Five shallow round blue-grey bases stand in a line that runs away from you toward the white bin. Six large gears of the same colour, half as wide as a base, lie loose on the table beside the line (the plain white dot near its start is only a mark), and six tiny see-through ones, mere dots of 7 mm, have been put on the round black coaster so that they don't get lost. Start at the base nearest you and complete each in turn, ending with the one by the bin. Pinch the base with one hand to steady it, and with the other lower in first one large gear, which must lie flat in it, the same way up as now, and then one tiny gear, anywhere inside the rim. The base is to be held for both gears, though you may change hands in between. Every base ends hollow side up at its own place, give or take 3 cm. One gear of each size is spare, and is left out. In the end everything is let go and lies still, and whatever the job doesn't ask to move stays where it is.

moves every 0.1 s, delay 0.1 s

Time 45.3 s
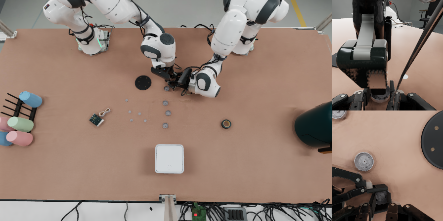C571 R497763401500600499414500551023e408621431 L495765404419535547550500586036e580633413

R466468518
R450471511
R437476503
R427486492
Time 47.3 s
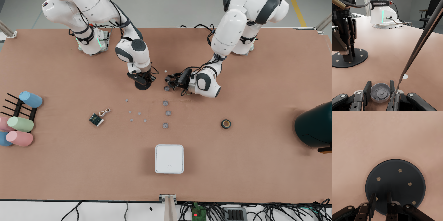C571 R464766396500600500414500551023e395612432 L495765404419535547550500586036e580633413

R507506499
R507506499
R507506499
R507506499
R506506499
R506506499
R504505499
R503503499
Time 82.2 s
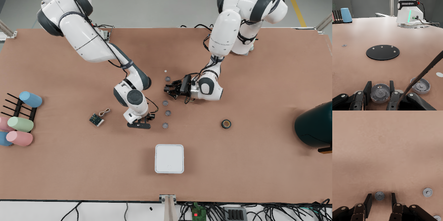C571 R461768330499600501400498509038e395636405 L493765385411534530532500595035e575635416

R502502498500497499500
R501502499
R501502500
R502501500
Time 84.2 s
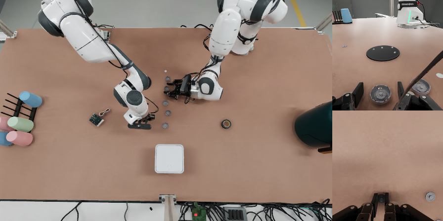C571 R462768328500600500400500507017e395637405 L493764385411534530532500595063e575634416

R501474506 L517479498e505482512
R503460511 L522472497501499500500
R513453530 L522468481501495500500
R521450549 L521467465502491500500
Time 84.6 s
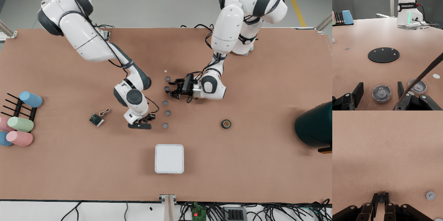C571 R464764328501600499400501507017e395635406 L496760384411535529531502595063e577631418

R527458566 L513475447502488500494
R529467576 L506485435502485500494
R527478574501502502490 L496501437502484500494
R524486567501503502490 L486514441502483501500
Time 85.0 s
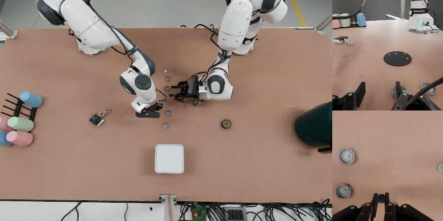C571 R476754343502600500400502504017e398628413 L501752371408535520522501598057e581627419

R518496548500503502490 L481523459502486501500
R514503530500503502490 L478530474502489501500
R509507515500503501490 L480530484502493500500e477528495
R506510505499503501490 L483526487501495500500e478526497
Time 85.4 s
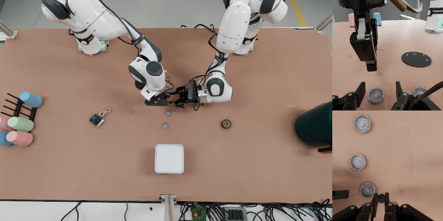C571 R485754357500600501400500504017e401626418 L498754362407535509510501599057e579629417

R505510500499504501490 L487520487500496500500
R506509497498503500490 L491514487500497500500
R506505496498503500490 L494510486500497501500
R504502496498503500490 L495508486500497501500
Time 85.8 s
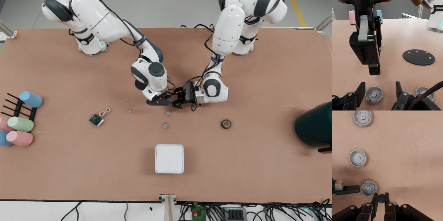C571 R487757358500600502400500504017e403628417 L495758362407535509509500600057e576632417

R502499496498503501490 L496508486500497501500
R500497496498503501490 L495508487500497501500
R500497497498503501490 L495508487500497501500
R499497498498502501490 L495508487500497501500
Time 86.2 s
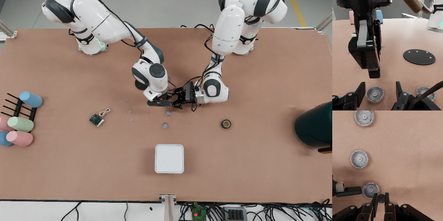C571 R488758358501600502400501505017e404629417 L495758362407535508509500600057e576632417

R499497499498502501490 L495508487500497501500
R498497499498502501490 L495508487500497501500
R498497499498502501490 L495508490
R498497498498502501490 L496507494
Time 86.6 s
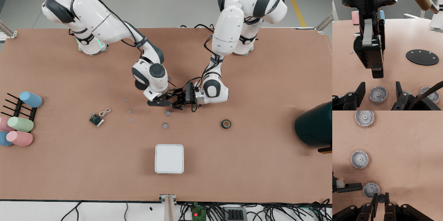C571 R488758358501600502400501505017e404629417 L495758360406535506507501600057e576633417

R498497498498502501490 L497504497
R498497498498502501490
R498497498498502501490 L501498500
R498497498498502501490 L501496500
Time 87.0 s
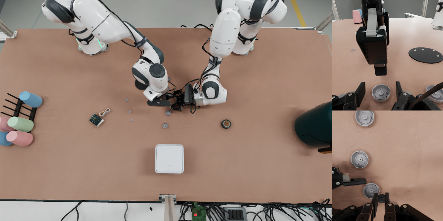C571 R488758358501600502400501505017e404629417 L494761358406535506507501600057e574636417

R498497498498502501490 L502495501
R498497499 L502496501
R499497499 L502496501
R499497500 L501496501
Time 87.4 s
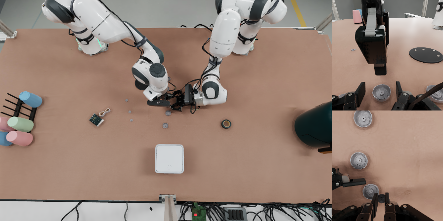C571 R488758358500600502400500507017e404629417 L494761358406535506507501600057e574636417

R499497500 L501496501
R499497500 L501496502
R499497500 L498500502
R499497500 L495505502
R499498500 L493508502
R499498501 L492509502
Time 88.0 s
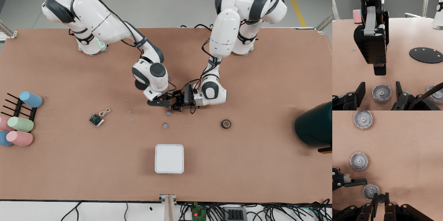C571 R488758357500600501400500507017e404629417 L493762358406535506506501600057e573637417

R499498501 L493508501
R499498501 L494506501e490509504
R499498501 L495504501e490507505
R499498501 L496503501
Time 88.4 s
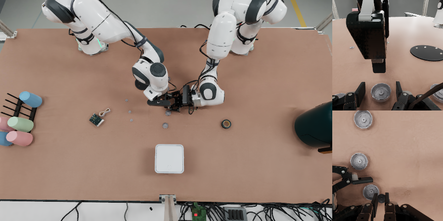C571 R488758357500600501400500507017e404629417 L491765358406535506506501600057e571640417

R499498501 L498501501
R499498501
R499498501 L502498500
R499498501 L503498500
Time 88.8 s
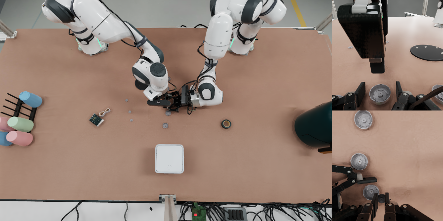C571 R488758357500600500400500507017e404629417 L489766359406534506507501600057e569641418

R498499502 L503498500
R498500502 L503498500
R498501502 L503498500
R498501502 L503498500
R498501502 L502498501
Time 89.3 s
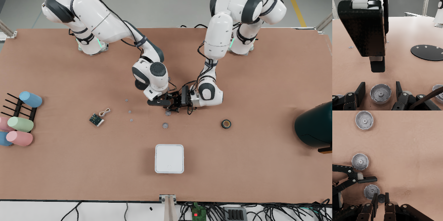C571 R488757357500600500400500507017e404629417 L490766358406535506507501600057e569641418

R498501502 L502498501
R498501502 L502498502
R498501502 L502498502
R497501502 L502498502
R498501501 L502499501
R498500501 L502499501
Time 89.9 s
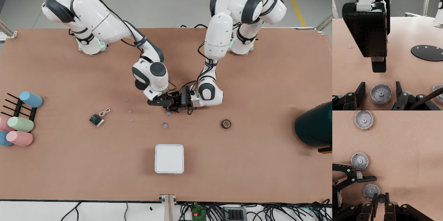C571 R488758357500600500400500507017e404629417 L490765358406534506507501600057e569641418

R501502500 L502499501501500500460
R504504500 L502499501501500500460
R509509500 L502499501500500500460
R514513499 L502499502500500500461
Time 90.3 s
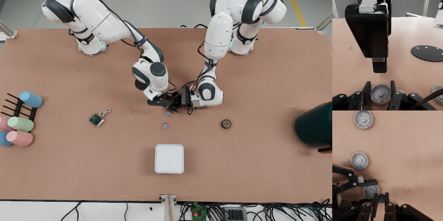C571 R488758358500600500400500507017e404629417 L490765358406534506506500600037e569641418

R517518499 L502499502500500500464e495501506
R520521497 L502499502500500500464e493501507
R519521494 L502500502500500500464
R517519492 L501501503
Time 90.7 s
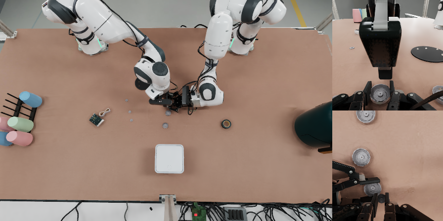C571 R490760359499600501400499507017e405630417 L490765358406534506506500600035e569641418

R514515490 L500502503
R511512491 L498499502
R510511492 L498499502
R509511493 L498499502
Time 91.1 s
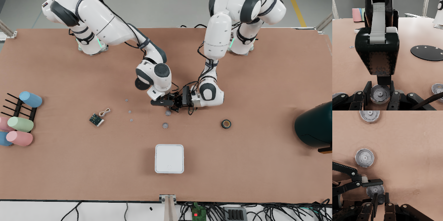C571 R492762359500600501400500507017e406632416 L491765358406534506507500600035e568642419

R508510494 L498499502
R508509494 L499499501
R508508494 L499500501
R508508493
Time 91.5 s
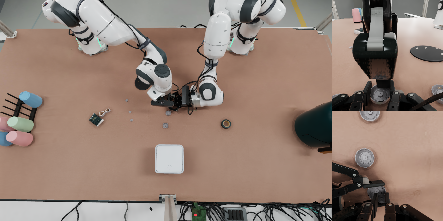C571 R492762359500600501400499507017e407633416 L490765358406534506507500600035e568642419

R508508493
R507508493
R507508493
R507508493
R507508493
R507508493
R506508494
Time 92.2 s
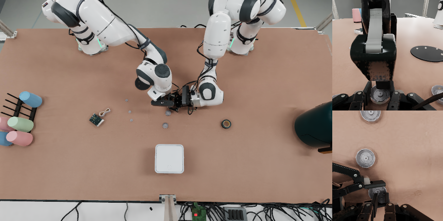C571 R492762358500600501400500507017e407633415 L490765358406534506506500600035e568642420

R505506495
R503503497
R502501499
R500499499
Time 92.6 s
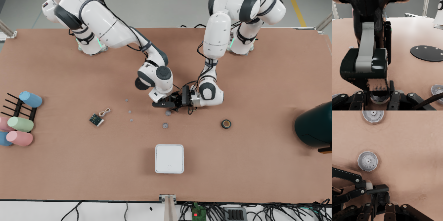C571 R494765357500600501400500507017e408635415 L490765359406534506506500600035e567642420

hold
hold
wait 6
R500498501500500500514
R500498501500500500507
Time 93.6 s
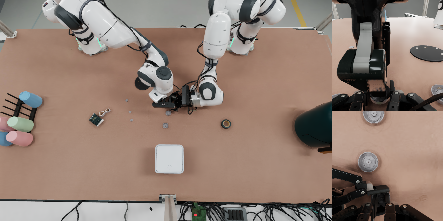C571 R494765357500600500400500507017e408636415 L490765359406534506506500600035e567642420

R500498501500500500507
hold
R496496501
R494494500
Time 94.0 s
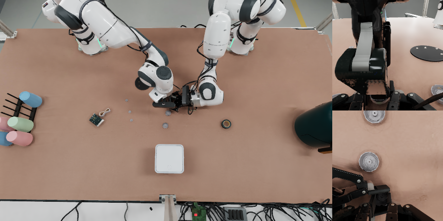C571 R494765357500600500400500507023e408636415 L490765359406534506506500600035e567642420

R489490501
R485485502
R479479504
R472475506
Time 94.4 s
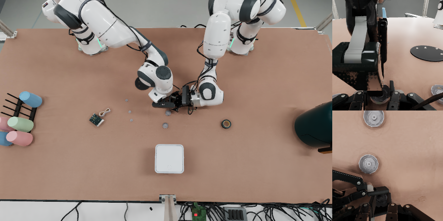C571 R493763356500600499400500507023e408634415 L490765359406534506506500600035e567642420

R459470513
R448467520
R438472537
R432478553502498499500
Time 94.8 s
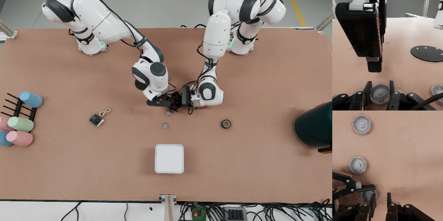C571 R485756356498600498400499508023e403627418 L490765358406534506506500600035e567642420

R430487566503498498500
R428492572502499498500
R428495573
R428496571
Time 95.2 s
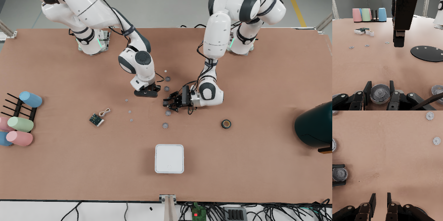C571 R468754371499600499400499508023e394614427 L490765358406534506506500600035e567642420

R435504563
R442512554
R461519535
R478524519
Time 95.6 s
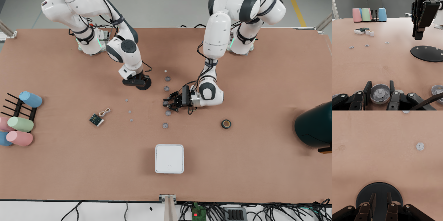C571 R452757387499600499400499507023e387606437 L490765358406534506506500600035e567642420

R491521506
R498519498
R501518497
R502516497
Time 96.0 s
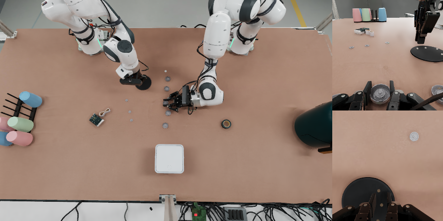C571 R448762391500600500400500507023e387607436 L490765358406534506506500600035e567642420

R504513498
R504510498
R504508499
R504507499
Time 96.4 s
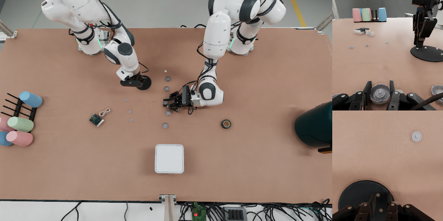C571 R448765390500600500400500507023e388608433 L490765358406534506506500600035e567642420

R503505500
R502504500
R502504500
R502504500
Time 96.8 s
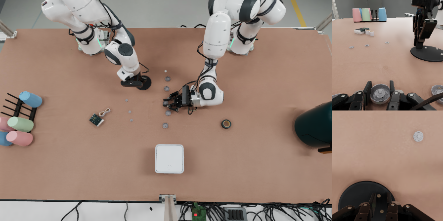C571 R449766390500600500400500507023e389609433 L490765358406534506506500600035e567642420

R502504500
R502504500
R502504500
R501503500
R501502500
hold
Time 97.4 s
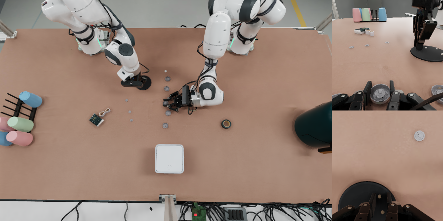C571 R449767390500600500400500507023e389609432 L490765358406534506506500600035e567642420

hold
hold
hold
R500500500500500500476
R500500500500500500476
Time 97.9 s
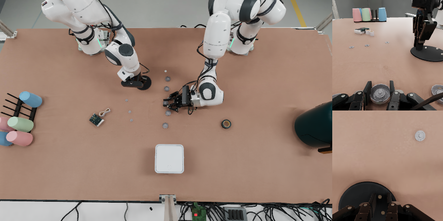C571 R449767390500600500400500507023e389609432 L490765358406534506506500600035e567642420

R500500500500500500477
R499500500500500500491
R500500500500500500495
R499500500500500500495
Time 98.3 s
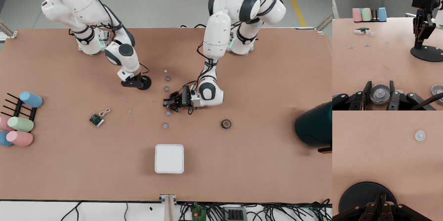C571 R449767390500600500400500507005e389609432 L490765358406534506506500600035e567642420

R500493500500500500495
R500486500
R504472495
R508458492
R522455479
R534457467
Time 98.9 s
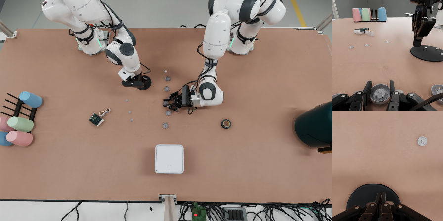C571 R452762387500600499400501508005e389609433 L490765359406534506506500600035e567642420

R545468457
R552481452503499500495
R558494451505498500495
R562503451505497500495
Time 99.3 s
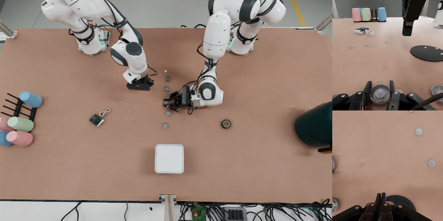C571 R464751373500600496400501509005e390610432 L490765359406534506506500600035e567642420

R563514455505497501495
R561519458504497501495
R550525472503497501495
R540528483503497501495
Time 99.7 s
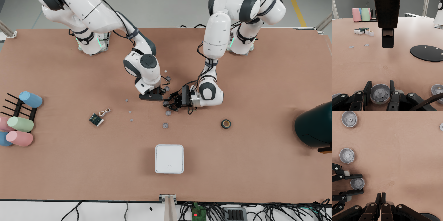C571 R481753360501600498400501509005e398621422 L490765359406534506506500600035e567642420

R526525493502498501495
R517519498
R511511500
R509506500
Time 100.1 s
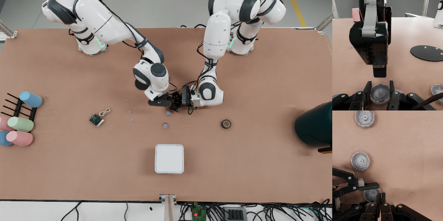C571 R489761358501600499400501507005e405630416 L490765359406534506506500600035e567642420

R507503500
R506503500
R504503500
R504503500
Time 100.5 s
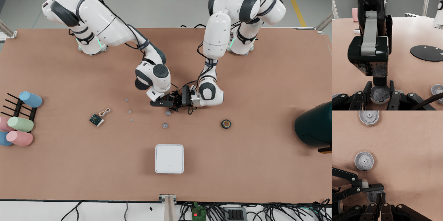C571 R492763357501600499400501507005e407633416 L490765359406534506506500600035e567642420

R503503501
R503502501
R502500501
hold
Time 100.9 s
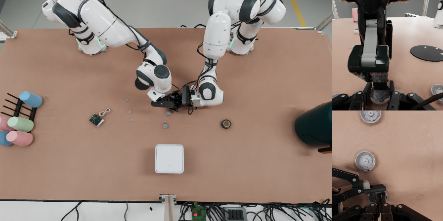C571 R492765357501600499400501507005e408634415 L490765359406534506506500600035e567642420

hold
R500498500
hold
hold
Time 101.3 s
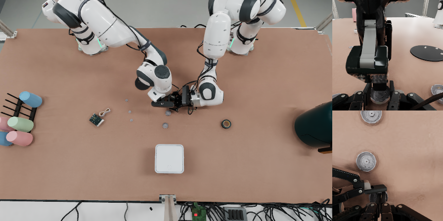C571 R493764357501600499400501507005e408634415 L490765359406534506506500600035e567642420

hold
hold
hold
hold
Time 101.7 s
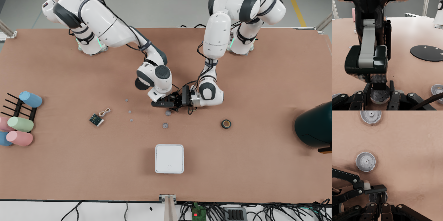C571 R493764357500600500400500507005e408634415 L490765359406534506506500600035e567642420

R500499501501500500514
R500499501501500500508
R501499501501500500508
hold
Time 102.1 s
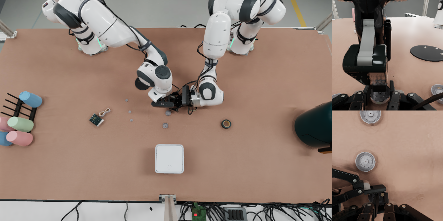C571 R492764357499600500400499507014e408634415 L490765359406534506506500600035e567642420

R499498502
R496496502
R491491502
R487487503
R479479503
R472472504
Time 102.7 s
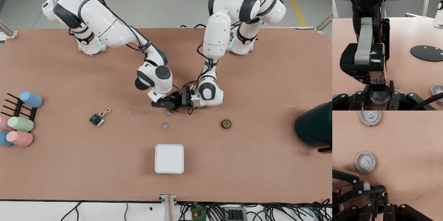C571 R492764357499600500400499508013e407634415 L490765359406534506506500600035e567642420

R457466502
R444463500
R430469491501497499525
R422478484502497499525
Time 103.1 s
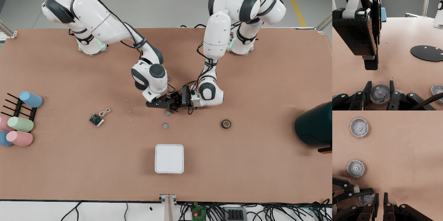C571 R483757353498600498400498508013e402628416 L490765359406534506506500600035e567642420

R419487478502497498525
R422494475502497497513
R425499472502497496500
R428501471501497496500
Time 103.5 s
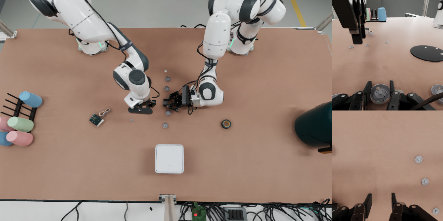C571 R460754343496600499400496506038e392622416 L490765359406534506506500600035e567642420

R438509472501498496500
R447516474500498496500
R470522484500498496500
R490529492501498496500
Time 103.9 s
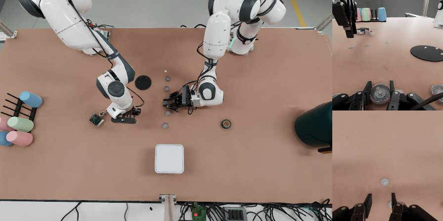C571 R440757332496600500400496505038e386622413 L490765359406534506506500600035e567642420

R503528498501498496500
R508524499501498496500
R508516496500498497500
R507511495499499497500
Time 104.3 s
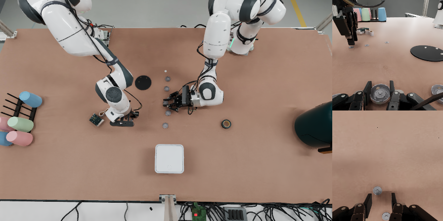C571 R438765332497600501400497505038e385626409 L490765359406534506506500600035e567642420

R505507495499499497500
R504505495499499497500
R502504496
R502503496
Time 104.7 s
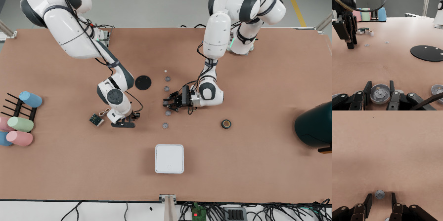C571 R440767331498600501400498505038e386628407 L490765359406534506506500600035e567642420

R502502497
R502502497
R502501498
R502501498
R502501498
R502501498
R502501498
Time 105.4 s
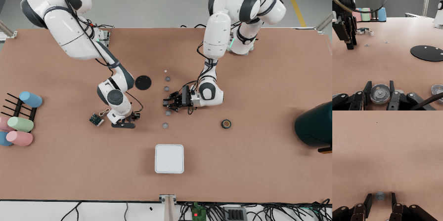C571 R440768330498600501400498505038e386628407 L490765359406534506506500600035e567642420

hold
hold
hold
R500500503
